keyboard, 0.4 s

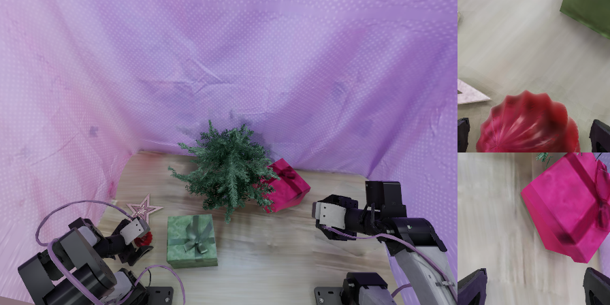R 248 639 290, -49 72 49, 17 -47 87, 63. L -317 796 283, 46 77 45, 63 7 -78, 82. Camera 828, -2 77 64, 100 3 0

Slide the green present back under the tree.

R> x1 L> d6 r16 s10 k3 e1 l2
